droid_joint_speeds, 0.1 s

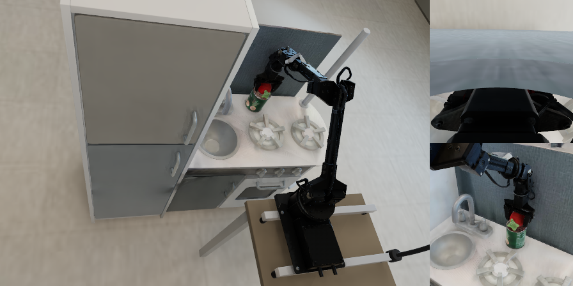R joints -2 49 -25 -1 64 0, 446 -15 104, -3 1 -100, -2 -100 0, 52. Camera -205 501 898, 45 -32 -83, -15 -95 28

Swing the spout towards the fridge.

[0.01, -0.38, 0.29, 0.00, 0.04, 0.01, 0.00]
